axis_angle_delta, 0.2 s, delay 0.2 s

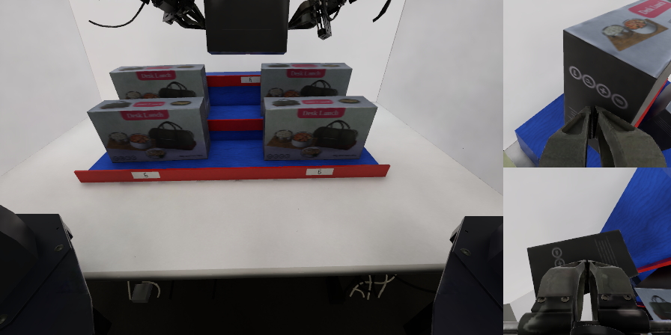R 660 -106 274, 47 75 -47, -52 -19 -83, 0. L 660 153 278, 50 -72 -48, -73 -65 21, 0. Camera -95 5 317, 80 1 -60, 1 -100 -1

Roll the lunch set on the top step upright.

right position: -4.0 4.0 4.6; rotation: 0.50 0.78 -0.38 38.2
left position: -3.5 -3.7 4.2; rotation: -0.52 0.74 0.42 40.2
